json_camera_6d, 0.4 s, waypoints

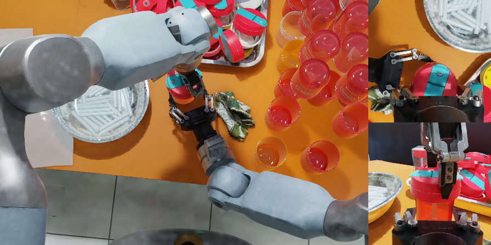R -2 -88 1234, -35 -78 52, 93 -36 9, 71. L 2 -100 1184, 1 20 98, -56 -81 17, 82. Camera 1228, 0 -22 -98
{"right": {"position": [-0.002, -0.088, 1.234], "rotation": [-0.118, -0.513, -0.850, 0.931, -0.356, 0.085], "gripper": 0.071}, "left": {"position": [0.002, -0.100, 1.184], "rotation": [-0.829, 0.549, -0.105, -0.559, -0.811, 0.172], "gripper": 0.082}}

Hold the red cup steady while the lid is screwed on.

{"right": {"position": [-0.002, -0.088, 1.234], "rotation": [-0.120, -0.515, -0.849, 0.931, -0.356, 0.084], "gripper": 0.059}, "left": {"position": [0.001, -0.100, 1.184], "rotation": [-0.829, 0.549, -0.105, -0.559, -0.811, 0.172], "gripper": 0.098}}
